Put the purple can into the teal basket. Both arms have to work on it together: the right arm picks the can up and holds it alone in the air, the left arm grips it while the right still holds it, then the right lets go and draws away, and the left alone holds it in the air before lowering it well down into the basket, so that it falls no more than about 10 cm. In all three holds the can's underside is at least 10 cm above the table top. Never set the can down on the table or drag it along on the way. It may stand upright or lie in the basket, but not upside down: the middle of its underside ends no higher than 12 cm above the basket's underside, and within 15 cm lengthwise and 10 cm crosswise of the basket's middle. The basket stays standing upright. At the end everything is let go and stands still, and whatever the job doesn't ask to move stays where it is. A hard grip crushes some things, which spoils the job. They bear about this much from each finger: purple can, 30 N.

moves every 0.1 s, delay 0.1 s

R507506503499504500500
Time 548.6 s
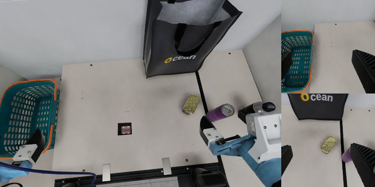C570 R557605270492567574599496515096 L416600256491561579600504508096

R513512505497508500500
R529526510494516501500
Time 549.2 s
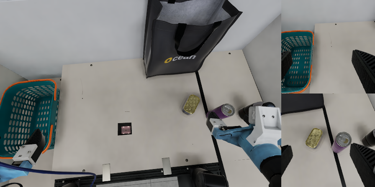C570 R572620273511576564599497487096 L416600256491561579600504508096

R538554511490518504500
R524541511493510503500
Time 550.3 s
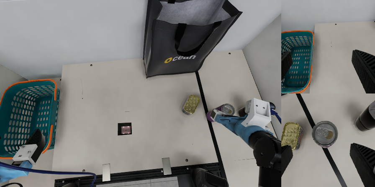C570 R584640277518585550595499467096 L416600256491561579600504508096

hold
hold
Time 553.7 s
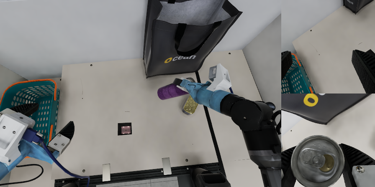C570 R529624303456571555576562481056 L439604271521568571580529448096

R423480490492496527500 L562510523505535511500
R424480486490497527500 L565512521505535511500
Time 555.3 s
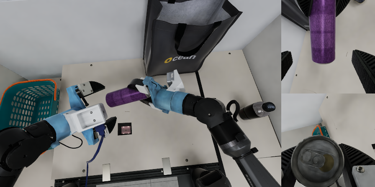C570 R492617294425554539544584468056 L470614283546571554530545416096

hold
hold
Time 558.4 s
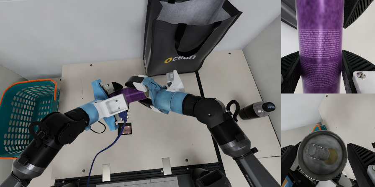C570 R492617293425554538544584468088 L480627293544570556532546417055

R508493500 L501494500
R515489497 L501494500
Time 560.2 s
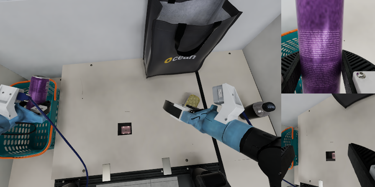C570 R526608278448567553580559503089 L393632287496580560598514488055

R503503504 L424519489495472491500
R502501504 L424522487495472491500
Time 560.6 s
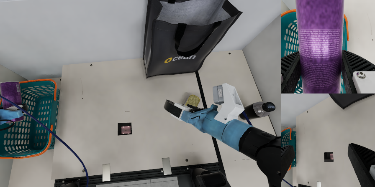C570 R526609279450567554581559502089 L369639282486585551598504520055

L455517489497483495500
L468512493498488497500
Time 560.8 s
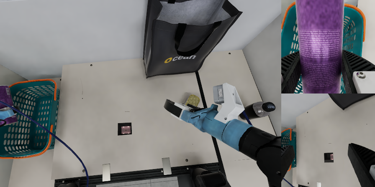C570 R526609279450567554581559502089 L360643279484586548595500531055

L483505497499494499500
L491501500
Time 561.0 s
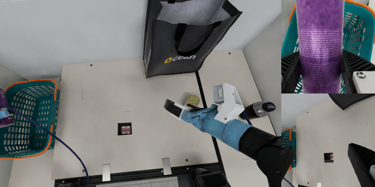C570 R526609279450567554581559503089 L357644278483587546593499536055

L495499501
L497499501
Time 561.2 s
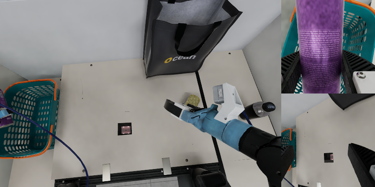C570 R526609279450567554581558503089 L357644278483587546593499536055

L498500501
L498500501
L498500501
L498500501
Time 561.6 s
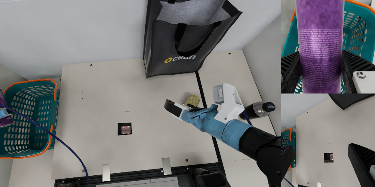C570 R526609279450567554581558503089 L357644278483587546593500536055

L498500501
hold
hold
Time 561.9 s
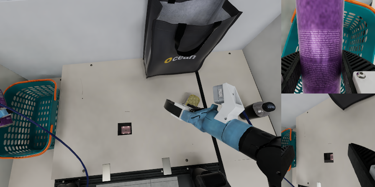C570 R526609279450567554581558503089 L356644278482587546593500536055

hold
hold
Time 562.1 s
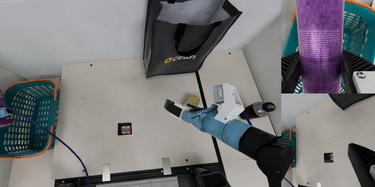C570 R526609279450567554581558503089 L356644278482587546593500536055

L499508502499500500500
L498516505498500499500
L498538510494500498500
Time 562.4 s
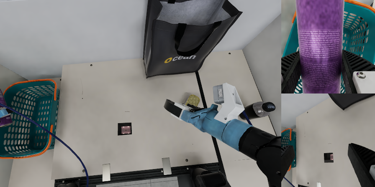C570 R526609279450567554581558503089 L355645279482587546593500537055

L500557514491500496500
L503572510488500495500
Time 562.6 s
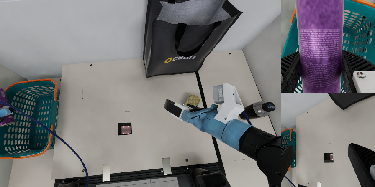C570 R526609279450567554581558503089 L354651281482588543593501537055

L504578505487500495500
L504579500488501495500
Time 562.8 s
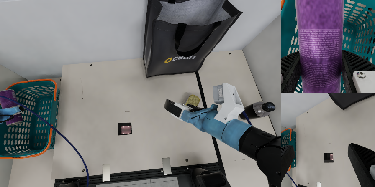C570 R526609279450567554581558503089 L354663283485592537593500537055

L504578499488501495500
L505577498490501496500
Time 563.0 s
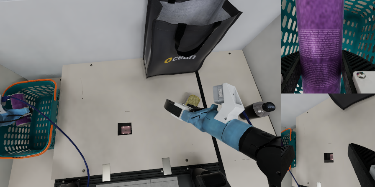C570 R526609279450567554581558503089 L354676283488594530593500537055

L505575498491501496500
L505568497493501497500
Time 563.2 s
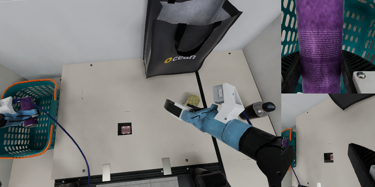C570 R526609279450567554581558503089 L355689283490596525593500537055

L505561497495501498500
L505549498497501499500
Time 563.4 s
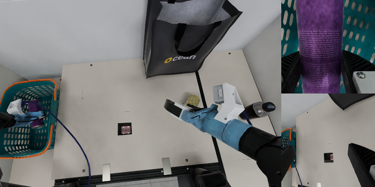C570 R526609279450567554581558503089 L355703282492598521593500537055

L505540498
L506527499
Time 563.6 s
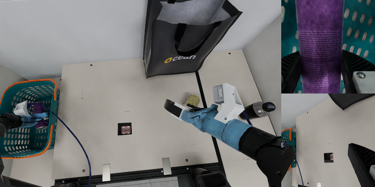C570 R526609279450567554581558503089 L355708282492598520593500537055

L507518499
L507509499
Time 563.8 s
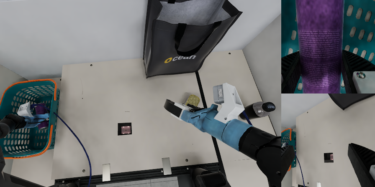C570 R526609279450567554581558503089 L355712282492598520593501537055

L507505499
L507503498
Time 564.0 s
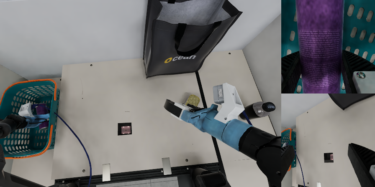C570 R526609279450567554581558503089 L355714282491598520593501537055

L507503498
L507503498
L508503498
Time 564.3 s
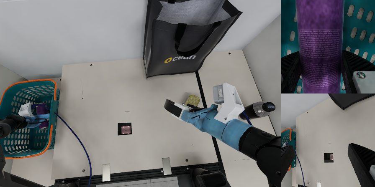C570 R526609279450567554581558503089 L355714282491598520593501537055

L507502498
L504501498
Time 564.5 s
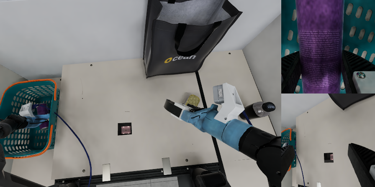C570 R526609279450567554581558503089 L356714282492598520593500537055

hold
hold
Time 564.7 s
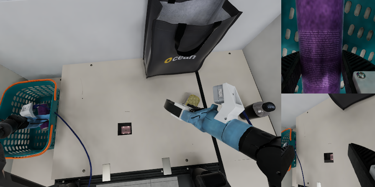C570 R526609279450567554581558503089 L356714281493598519593500536055

hold
L500499500499500500524
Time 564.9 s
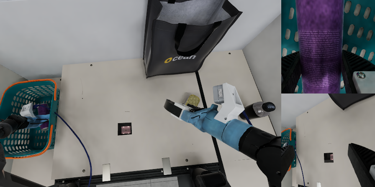C570 R526609279450567554581558503089 L356714281493598519593500536055

L500499500499500500524
L500499500499500500515
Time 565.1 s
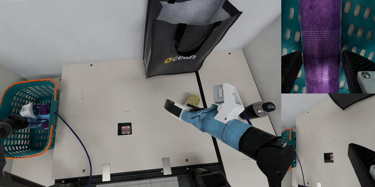C570 R526609279450567554581558503089 L356714282493598519593500537076

L500498499
L500488500
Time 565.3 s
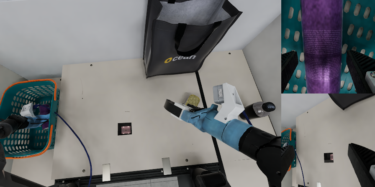C570 R526609279450567554581558503089 L357714281493598519593500537078

L499479501
L498454503503501501500
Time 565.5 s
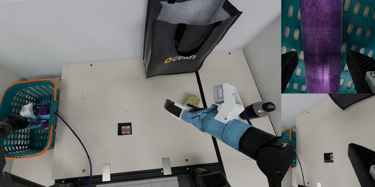C570 R526609279450567554581558503089 L357713281493598518593499537078

L497435504505501502500
L496420503507500504500
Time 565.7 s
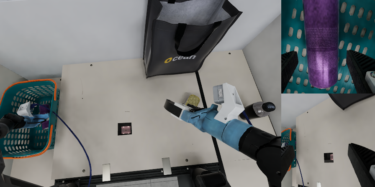C570 R526609279450567554581558503089 L357706281493598519594499535078

L496415502509500504500
L495414500511499505500
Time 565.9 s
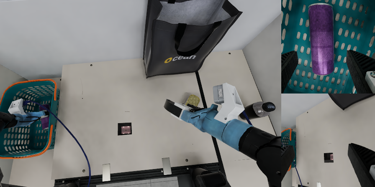C570 R526609279450567554581558503089 L357693283492597524594500535078

L495414500513499505500
L497421500513499504500
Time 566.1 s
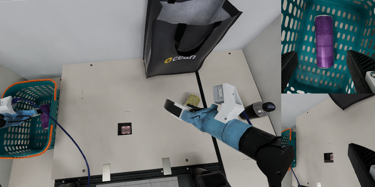C570 R526609279450567554581558503089 L356676283488594531594501535078

L499428501512500504500
L500447500509500503500
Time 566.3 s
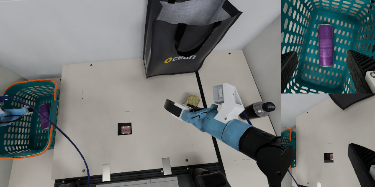C570 R526609279450567554581558503089 L356666283486592536593500536078

L500463500506500502500
L499480499504500501500
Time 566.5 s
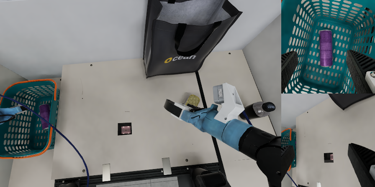C570 R526609279450567554581558503089 L356657283484590540594501535078

L499490500
L498494500
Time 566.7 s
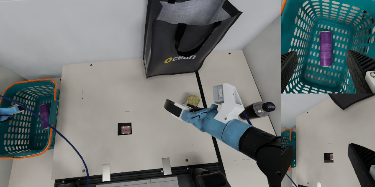C570 R526609279450567554581558503089 L356655283484590541594500535078

L498495501
L498495500
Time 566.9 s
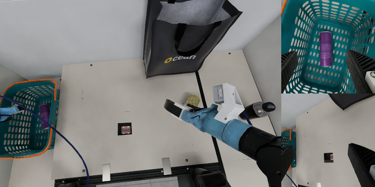C570 R526609279450567554581558503089 L356655283484590541594500535078

L498495500
L499496501
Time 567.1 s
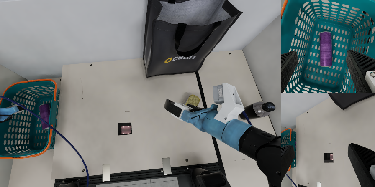C570 R526609279450567554581558503089 L356655283484590542594500535078

L499497501
hold
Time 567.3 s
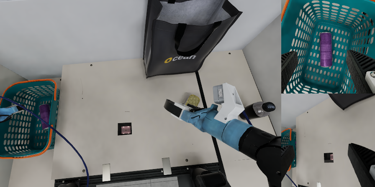C570 R526609279450567554581558503089 L356655283484589542594500535078

hold
hold
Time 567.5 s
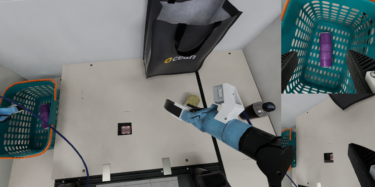C570 R526609279450567554581558503089 L356654283484589542593500535078

hold
hold
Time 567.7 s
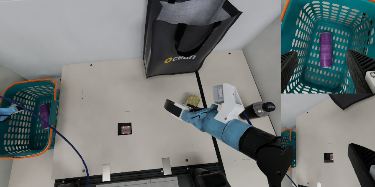C570 R526609279450567554581558503089 L356654283484589542593500535078

hold
hold
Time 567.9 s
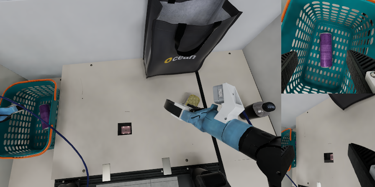C570 R526609279450567554581558503089 L356654283484589543593500535078

hold
hold
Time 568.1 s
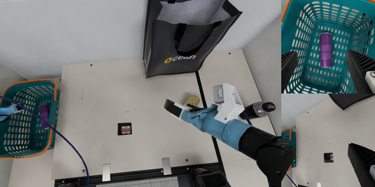C570 R526609279450567554581558503089 L356654283484589543593500535078

hold
hold
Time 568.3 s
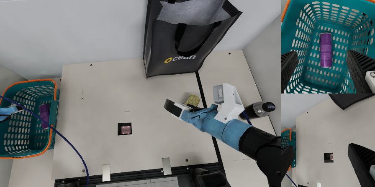C570 R526609279450567554581558503089 L356654283484589543593500535078

hold
hold
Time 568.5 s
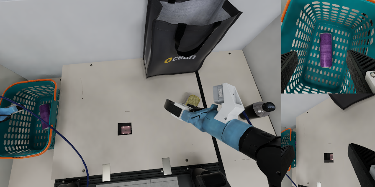C570 R526609279450567554581558503089 L356654283484589543593500535078

done
